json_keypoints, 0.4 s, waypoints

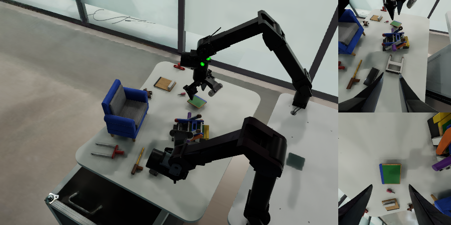R 412 -146 70, 2 6 -100, 22 97 6, 82. L 310 212 129, 23 -73 -64, -95 -30 0, 32. Camera 58 757 1024, 32 -58 -75, -88 -48 0
{"right": {"points": [409.4, -153.2, 190.0, 400.9, -195.6, 67.1, 422.8, -96.5, 73.4]}, "left": {"points": [282.1, 299.3, 206.1, 284.9, 203.6, 129.1, 334.9, 219.6, 128.9]}}

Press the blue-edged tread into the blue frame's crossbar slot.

{"right": {"points": [409.7, -154.5, 185.5, 400.0, -197.7, 62.9, 421.7, -98.7, 68.3]}, "left": {"points": [283.1, 299.4, 206.4, 284.4, 203.9, 129.0, 335.2, 219.7, 128.7]}}
